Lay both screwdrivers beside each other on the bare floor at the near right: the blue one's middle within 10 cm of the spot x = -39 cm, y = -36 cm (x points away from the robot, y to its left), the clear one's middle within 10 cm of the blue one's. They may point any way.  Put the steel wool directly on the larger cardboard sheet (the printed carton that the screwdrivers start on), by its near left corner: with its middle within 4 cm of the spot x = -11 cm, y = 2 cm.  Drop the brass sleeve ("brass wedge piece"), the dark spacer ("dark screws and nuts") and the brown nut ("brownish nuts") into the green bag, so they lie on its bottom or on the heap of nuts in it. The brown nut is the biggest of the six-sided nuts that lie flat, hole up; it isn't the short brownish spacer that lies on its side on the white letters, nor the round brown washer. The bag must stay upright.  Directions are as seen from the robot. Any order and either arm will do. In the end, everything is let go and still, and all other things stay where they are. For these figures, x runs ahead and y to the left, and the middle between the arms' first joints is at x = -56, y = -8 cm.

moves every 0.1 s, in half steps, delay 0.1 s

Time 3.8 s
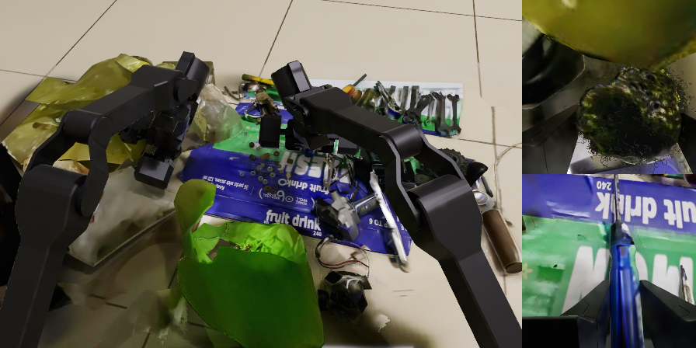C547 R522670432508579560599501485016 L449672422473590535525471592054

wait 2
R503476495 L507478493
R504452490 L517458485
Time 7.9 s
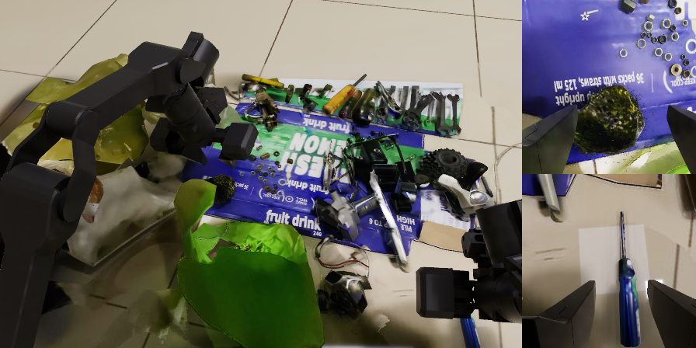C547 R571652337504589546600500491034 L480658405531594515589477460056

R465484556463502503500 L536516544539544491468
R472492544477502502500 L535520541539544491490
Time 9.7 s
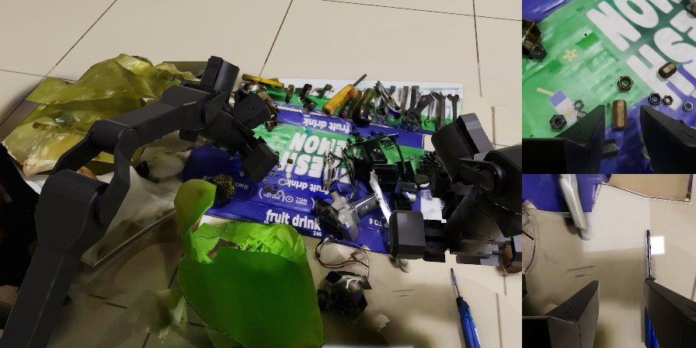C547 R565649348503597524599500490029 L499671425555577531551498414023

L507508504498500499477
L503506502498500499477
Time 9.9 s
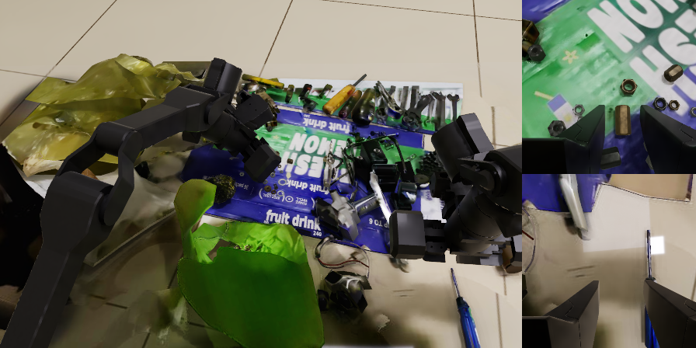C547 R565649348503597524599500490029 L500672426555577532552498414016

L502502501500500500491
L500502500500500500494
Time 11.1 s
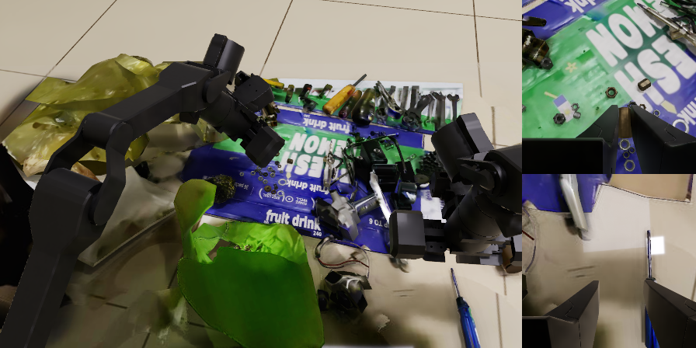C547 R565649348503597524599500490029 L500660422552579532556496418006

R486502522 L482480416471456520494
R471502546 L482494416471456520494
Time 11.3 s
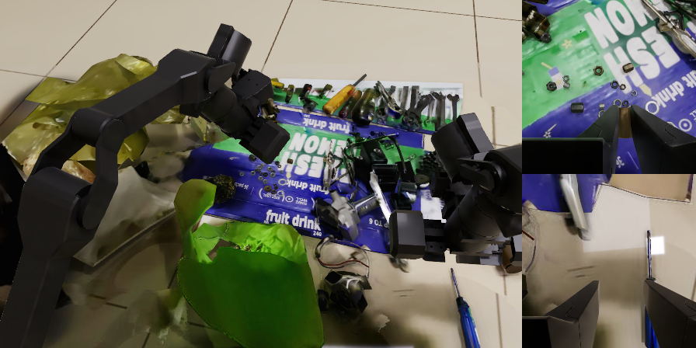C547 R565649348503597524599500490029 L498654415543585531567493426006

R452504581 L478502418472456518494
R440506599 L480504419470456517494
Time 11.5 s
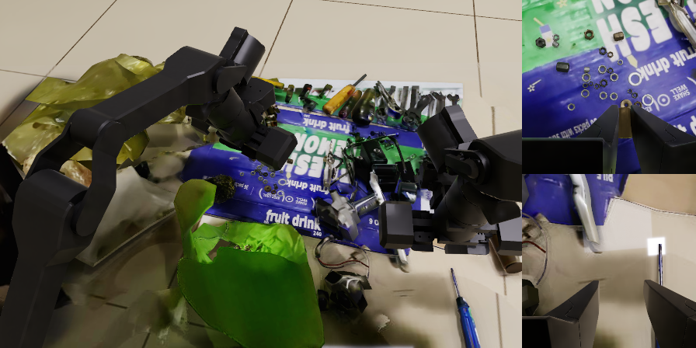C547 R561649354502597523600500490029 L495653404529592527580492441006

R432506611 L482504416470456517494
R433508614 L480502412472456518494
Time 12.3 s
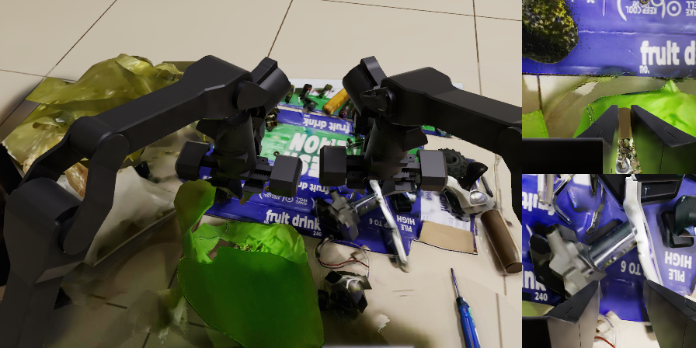C547 R544652382502597523600500491029 L490654381506599511597497476006

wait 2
R485502524 L495506473497498501494
R472506548 L489512450496496502494
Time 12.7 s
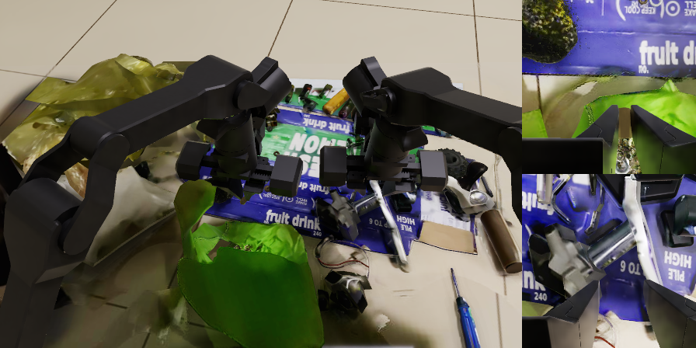C547 R544652383502597523600500490029 L490654380506599511597497476006

R456510574502502501500 L489532446495494504494
R447514587 L493544458495492504494
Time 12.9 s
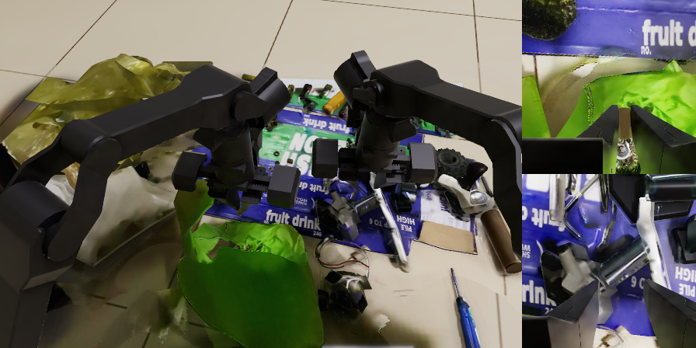C547 R541653389502597523600500490029 L488655374505599510597497477006

R451516582 L496544476495494504494
R456516569 L499534490
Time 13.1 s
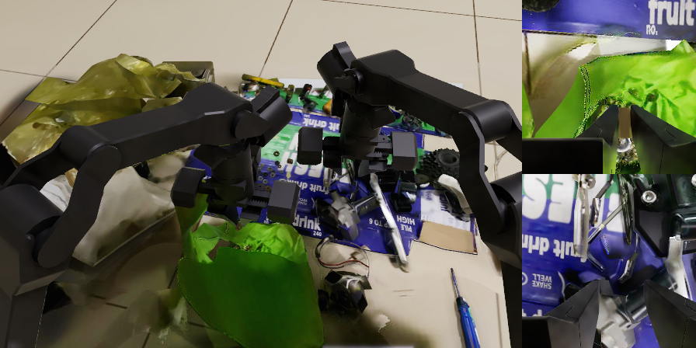C547 R535654397502597523599501489029 L488660370503600508598498480006

R468512551 L500518496500498500520
R479512537 L499510497500498500520
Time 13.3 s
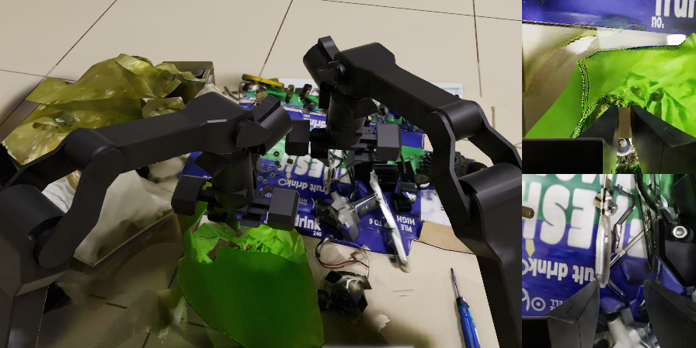C547 R531656404502597523599501490029 L488662370503600508598499481007

R490506520 L500502500500500500517
R497502508
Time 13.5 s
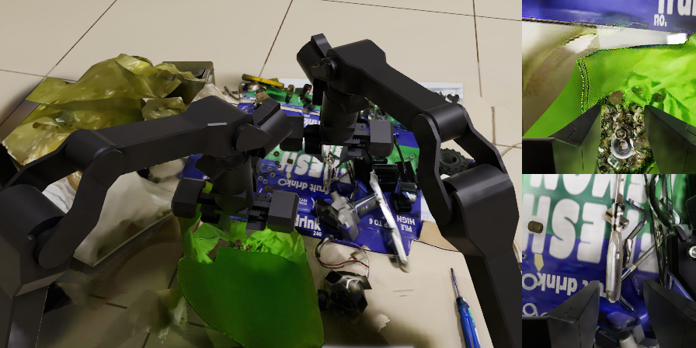C547 R530657407502597523599500489029 L488663369503600508598499481028

hold
hold
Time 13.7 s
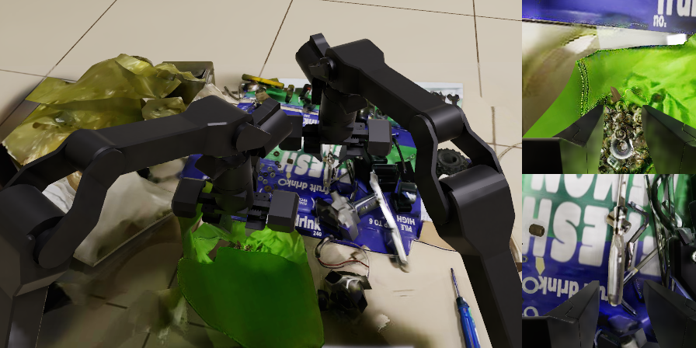C547 R529657407502597523599500489029 L488663370503600508598499481025

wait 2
R499524502502506501500 L498470499
R498546506502512501500 L499438497
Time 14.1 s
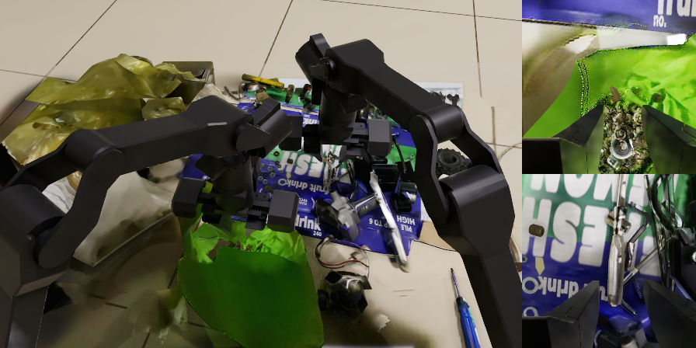C547 R529658407502597523599500489029 L488662370503600508598498481025

R500556507500508500500 L499426497
R499546509500504500500 L499430497
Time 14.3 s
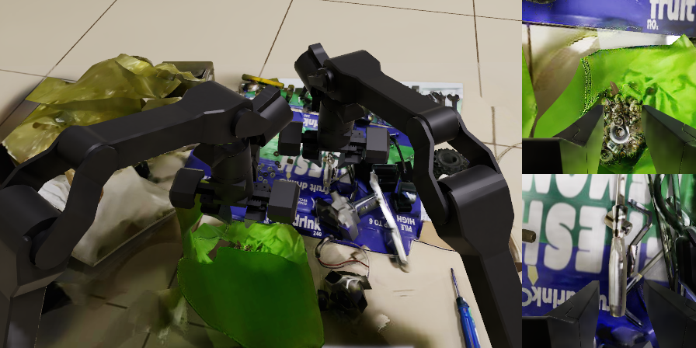C547 R529663408503597523599501485029 L488656369503600508598499481025

R500532507 L498460499
R501522506 L498486499
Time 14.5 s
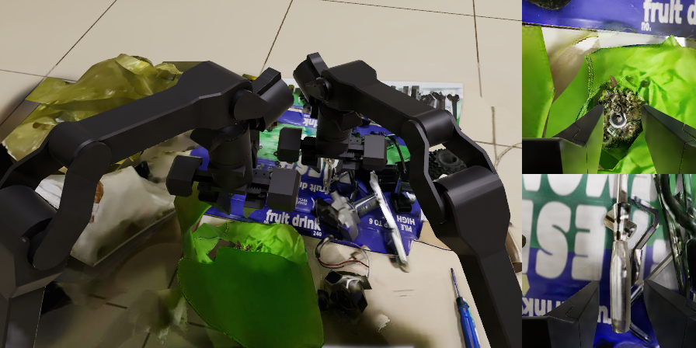C547 R529666409503597523599501484029 L488650369503600508598499481025

R502512504500500500471
R502506501500500500471
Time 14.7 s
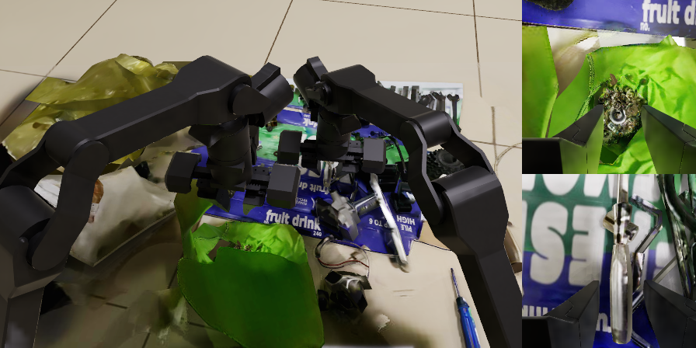C547 R529669409503597523599501484029 L488649369503600508598498481025

R500502500500500500486
R498502499498500499490
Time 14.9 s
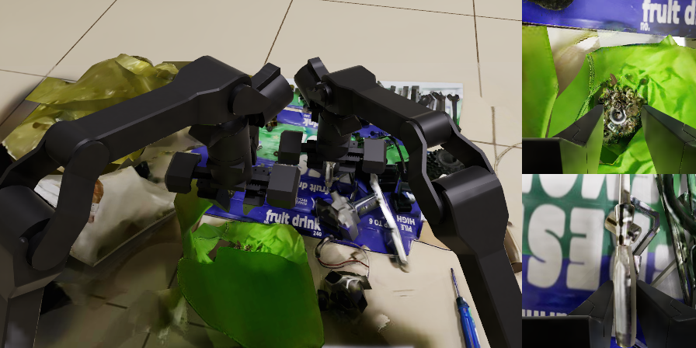C547 R530669409503597524599501483011 L488649369503600508598499481025

R500502500498500499490
R500500500500500500490
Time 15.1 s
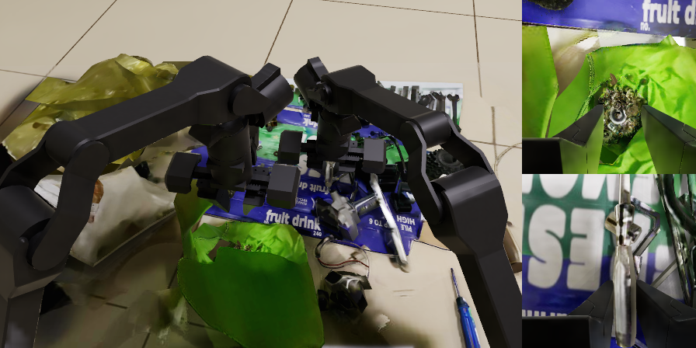C547 R530669410503597524599501483011 L488649369503600508598499481025

hold
hold
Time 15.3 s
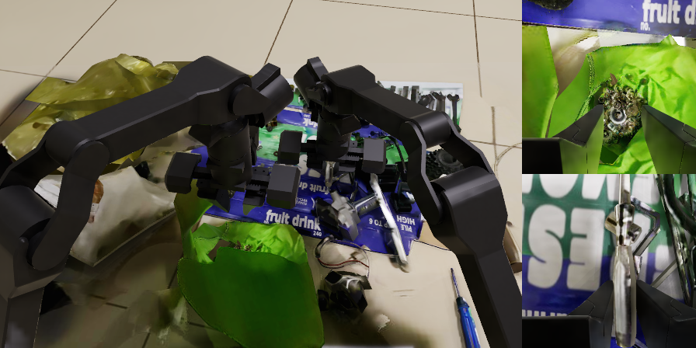C547 R530669410503597524599501483011 L488649369503600508598499481025

hold
hold
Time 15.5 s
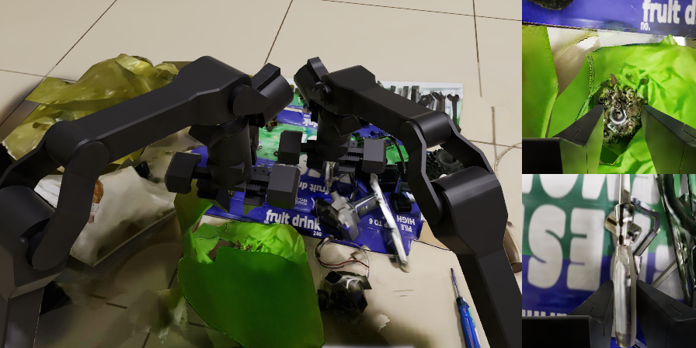C547 R530669410503597524599501483011 L488649369503600508598499481025

R500476496
R504452490
R512422470
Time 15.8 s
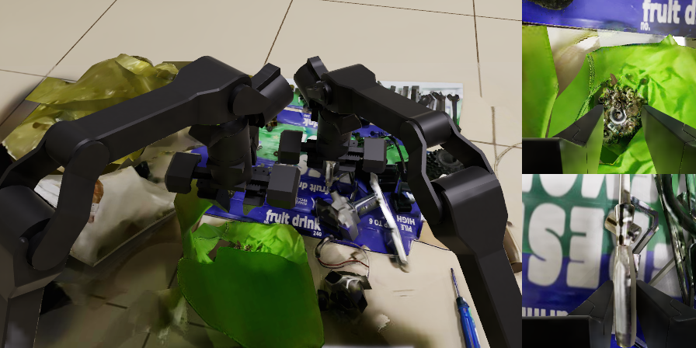C547 R530667409504597523599500483011 L488649369503600508598499481025

R521404452
R534434415500498500490
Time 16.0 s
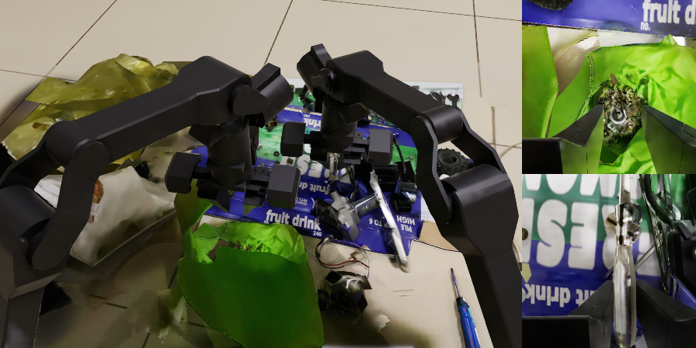C547 R531662407504597523599500483011 L488649369503600508598499481025

R543466390
R549490377500494500490
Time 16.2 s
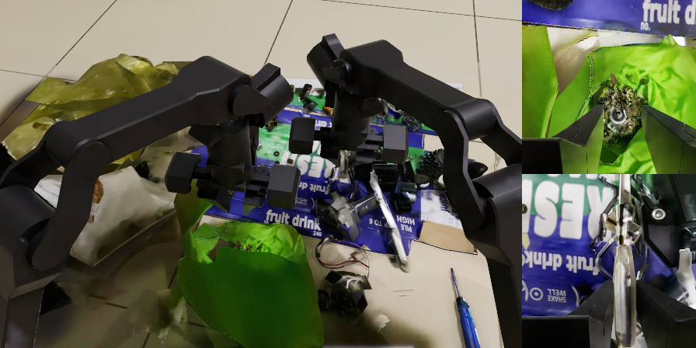C547 R534652399503597523599500484011 L488649369503600508598499481025

R550496376500494500490
R550500376502494501490
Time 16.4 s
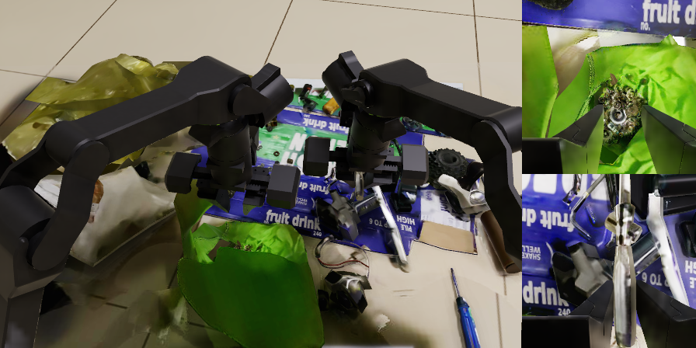C547 R540652383503597523599500486011 L488649369503600508598499481025

R550502376502494501490
R550502376
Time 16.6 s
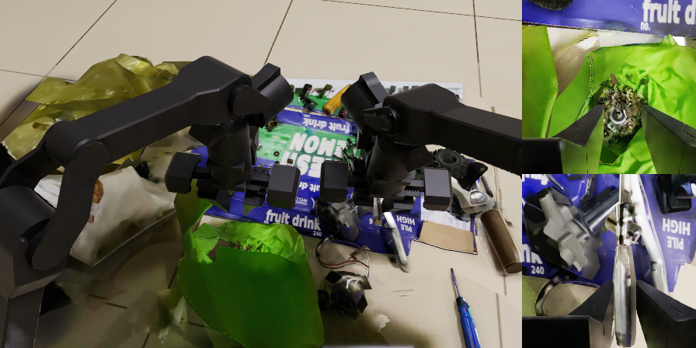C547 R544652374503597523599500487011 L488649369503600508598499481025

R550502376500494500490
R550504380 L498506529504506498500
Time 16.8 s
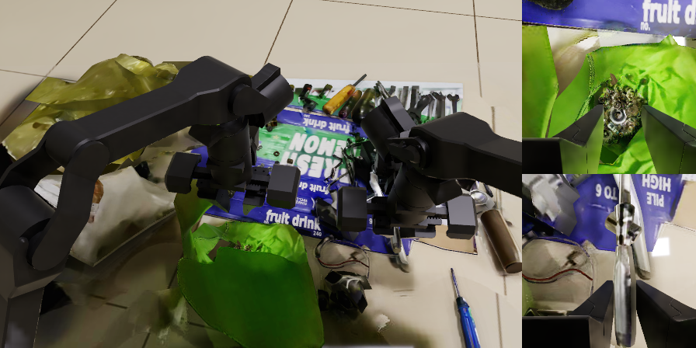C547 R550652358502597523599500489011 L488649369503600508598499481025

R546506385500496500490 L500508557510514495500
R539528404 L500512590520528491500
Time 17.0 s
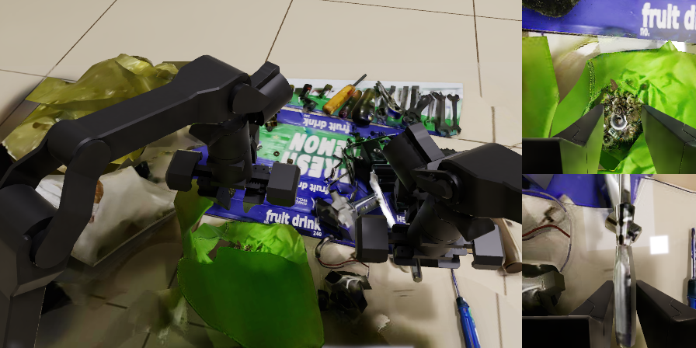C547 R555652346502597523600501491011 L487649373504599510598498479025

R532548423500496500490 L503518608525538487500
R520560449 L503520615528544485500
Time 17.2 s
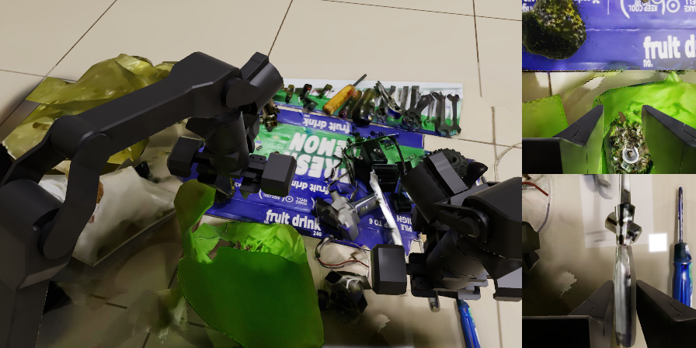C547 R558655336502597523600500492011 L488651383509598516595496468025

R511562471 L502518610531546484500
R504556486 L501522607531546484500
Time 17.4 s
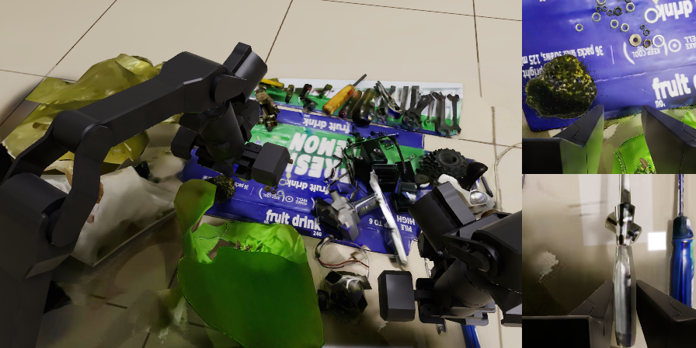C547 R560662332502597523600500493011 L488654394518596523589494454025

R503548492 L501524607530544486500
R502532497 L501526593524536489500
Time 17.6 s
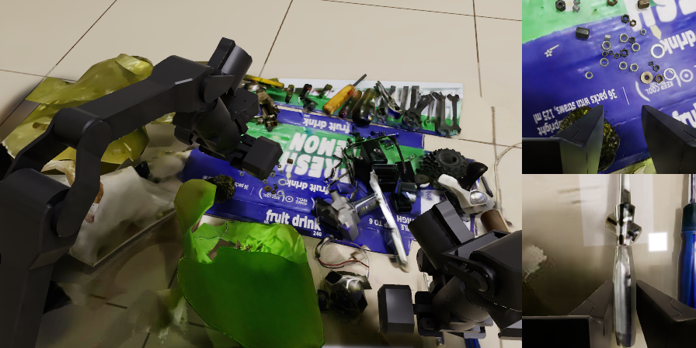C547 R561667330501597523600500493011 L488657405528592529579495440025

R501520498 L500528578520528491500
R500508500500500500522 L502528553511518493500
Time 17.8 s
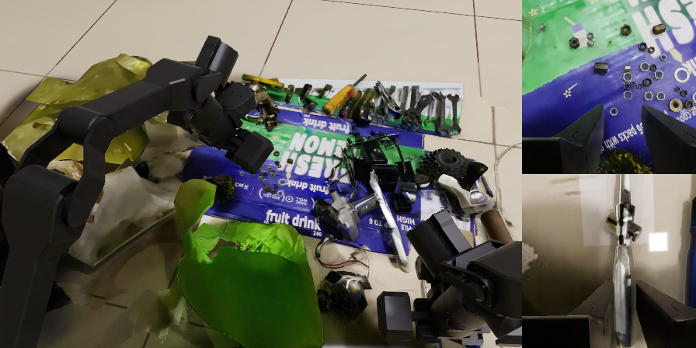C547 R561670330501597523600500493011 L488660415535588532572497430025

R501506498500500500522 L501524536508512495500
R500504500500502500520 L501512517504506498500
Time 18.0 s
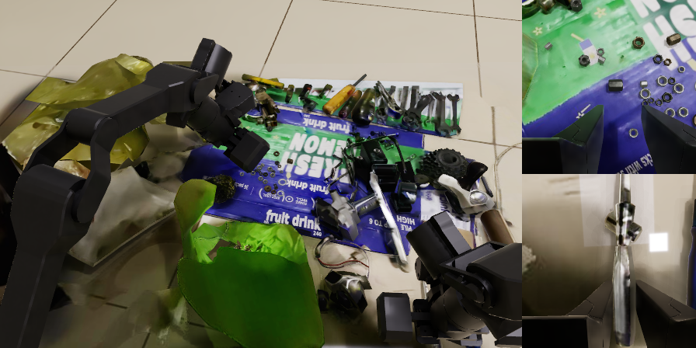C547 R561671330501597523600500493023 L488663420539586533568497426025

L504504505
L503496499
